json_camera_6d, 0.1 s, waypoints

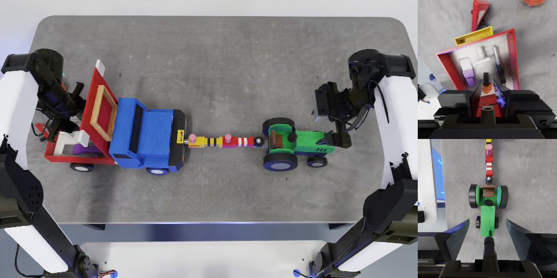R 275 -29 742, -28 38 88, 3 -91 41, 80. L -344 -37 791, 5 40 91, 29 -88 37, 24. Camera 835, 1 -41 -91
{"right": {"position": [0.275, -0.029, 0.742], "rotation": [-0.961, -0.141, -0.240, 0.032, -0.913, 0.406], "gripper": 0.080}, "left": {"position": [-0.344, -0.037, 0.791], "rotation": [-0.955, -0.249, 0.163, 0.293, -0.880, 0.374], "gripper": 0.024}}

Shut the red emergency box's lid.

{"right": {"position": [0.274, -0.029, 0.742], "rotation": [-0.962, -0.140, -0.235, 0.035, -0.915, 0.403], "gripper": 0.080}, "left": {"position": [-0.364, -0.027, 0.766], "rotation": [-0.893, -0.438, 0.104, 0.443, -0.811, 0.381], "gripper": 0.024}}
